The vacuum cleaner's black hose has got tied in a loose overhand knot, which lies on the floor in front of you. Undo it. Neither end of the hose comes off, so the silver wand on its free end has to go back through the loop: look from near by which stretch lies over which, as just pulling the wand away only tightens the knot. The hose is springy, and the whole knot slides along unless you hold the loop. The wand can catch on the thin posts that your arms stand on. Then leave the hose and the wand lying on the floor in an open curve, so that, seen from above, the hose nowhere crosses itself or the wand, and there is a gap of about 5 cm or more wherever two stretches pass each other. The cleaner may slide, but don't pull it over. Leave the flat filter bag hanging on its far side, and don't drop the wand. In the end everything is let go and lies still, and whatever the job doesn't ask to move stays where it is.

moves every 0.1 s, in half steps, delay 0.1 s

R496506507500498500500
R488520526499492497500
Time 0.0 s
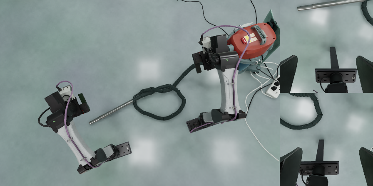C574 R563721345487589543596500529087 L393720291486589544595499531087

R475544555498482492500
R457576586495468488500
R438608610495456484500
R423636624497446480500
R406660626501438478500
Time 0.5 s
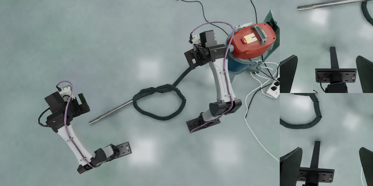C574 R555735357485593535590498543087 L393720291486589544595499531087

R392684619505430475500
R382708599507424474500
R376724576507422474500
R378732552508420477500
R385734526510420478500
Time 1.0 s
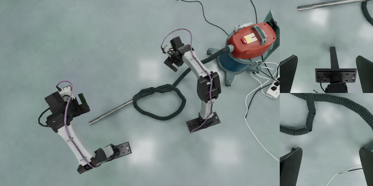C574 R533778371486597520561492579087 L393720291486589544595499531087

R401728498511422481500
R417716477511424481500
R432694465510430485500
R450668459509436487500
R467636461508446489500
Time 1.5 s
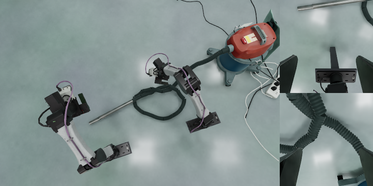C574 R516825363490599512516490598087 L393720291486589544595499531087

R478602470508456490500
R489566483508468493500
R497536494506480494500
R503516499505490496500
R506510501503494495500
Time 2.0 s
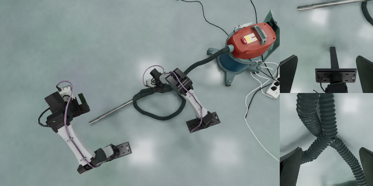C574 R512841358490599513494487599087 L393720291486589544595499531087

R510512494499494493500
R512512491498494492500
R513512489498496492500
R513512489497496494500
R510510490497498494500
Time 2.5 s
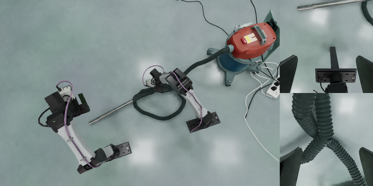C574 R512841359490598515493485599087 L393720291486589544595499531087

R507506492
R503502495
R502500496
hold
hold
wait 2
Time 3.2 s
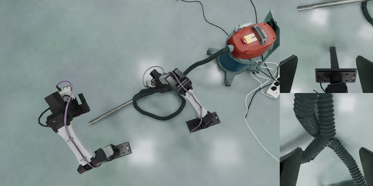C574 R513842358492599514492485599087 L393720291486589544595499531087

hold
hold
hold
hold
R507524513493496505460
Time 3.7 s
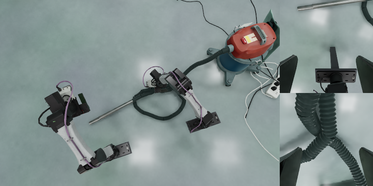C574 R513842358492599513491486599087 L393720291486589544595499531087

R516550525486492508460
R520564529483488511473
R520570527484490512500
R510566519486490513500
R492560511491492513500
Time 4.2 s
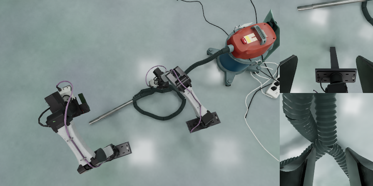C574 R518853361492599507488493599045 L393720291486589544595499531087

R485556507493494512500
R484534509496496511500
R482528513500498512500
R480524516502500513500
R482532513500500512500
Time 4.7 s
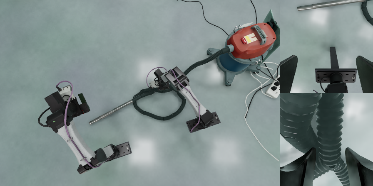C574 R518862361491600503485496599045 L393720291486589544595499531087

R485528507499500511500
R485528503499500511500
R486526501497500510500
R484528500497502510500
R483528498497502510500
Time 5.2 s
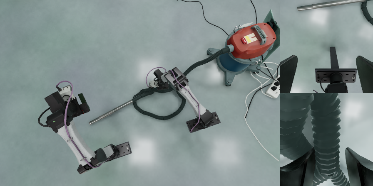C574 R517866363490599504485495599044 L393720291486589544595499531087

R481526497497502510500
R481524497497502510500
R484520496497502510460
R484514496498502508460
R484508500498502508464
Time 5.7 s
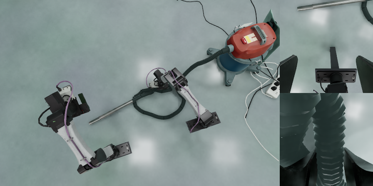C574 R517869363490599503485495599036 L393720291486589544595499531087

R485508499498502508464
R485508499498502508464
R485506499500502509490
R485506499500502509490
R487506499498502508490
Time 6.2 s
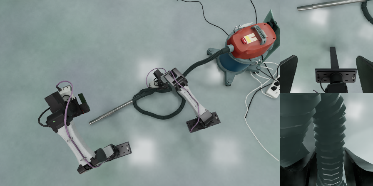C574 R517870363490599503485495599036 L393720291486589544595499531087

R489506496498502508490
R490504497499502506490
R493502496
R496500495
R496500495
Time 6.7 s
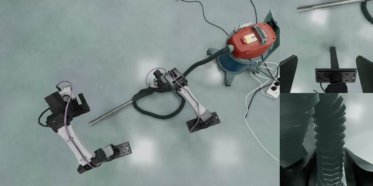C574 R516870363488599503486495599036 L393720291486589544595499531087

R498500495
R500500496
R500500496
R502500496
R502500496
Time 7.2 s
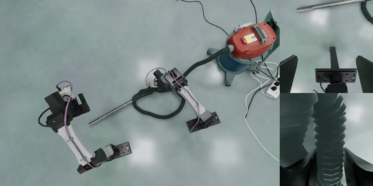C574 R515870363487599503486495599036 L393720291486589544595499531087

R502500496
R502500496
R502500496
R508470498501500503490
R514440499502502508490
R517410502505504512490
R507408524510504510490
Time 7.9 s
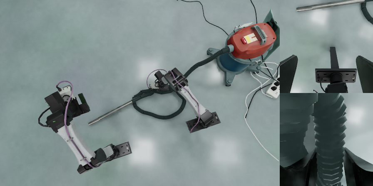C574 R517870358485599500486497599036 L393720291486589544595499531087

R499388556520506513490
R498376570524508515490
R505362569525510516490
R503378574525508513490
R508380577527510513490
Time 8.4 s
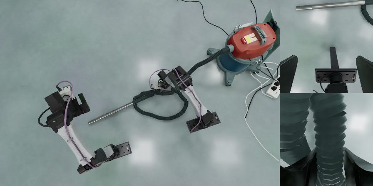C574 R519857354477597499488498599036 L393720291486589544595499531087

R512378573527510513490
R521364566527510513490
R512378573527510513490
R511374576529510514490
R513372571529510514490
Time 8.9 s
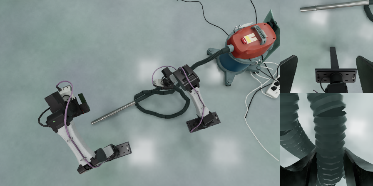C574 R522843355470595503493495600036 L393720291486589544595499531087

R519362565528510515490
R513376569527508513490
R514374567526508514490
R518372558525508513490
R524364547524508515490
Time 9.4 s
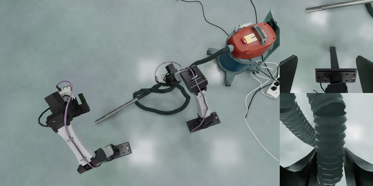C574 R524828357462592509498489599036 L393720291486589544595499531087

R520378550523506512490
R520376550525506513490
R524374547524506515490
R530364541525506516490
R525376546525506513490
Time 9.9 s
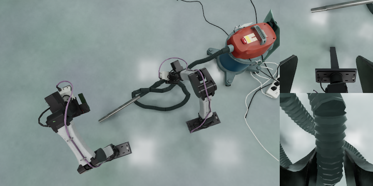C574 R527814358455588513504488599036 L393720291486589544595499531087

R525374546526504514490
R529374543525504516490
R536364538525506516490
R532376541526504514490
R532374538526504514490 L505502503504504500500
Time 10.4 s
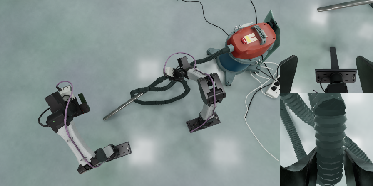C574 R531799359447583517510486598036 L393720291486589544595499531087

R534374534525504516490 L508506507512506500500
R539362533527506517490 L511508508516510500500
R533370539529504514490 L513498509518510501500
R532364541530504516490 L516488513524512502500
R532360541530504516490 L516488516525514500500
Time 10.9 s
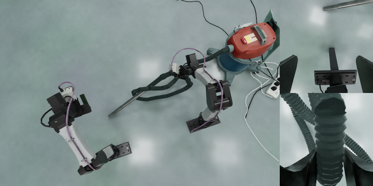C574 R536787359440578520515486598036 L394723291488588546595498530087

R538342543532506520490 L518494517526516498500
R526356548535504515490 L513492514523514499500
R518374546537500511490 L508490511520510502500
R517372539534500512490 L507488513520510502500
R528356536533504516490 L511492513522512501500
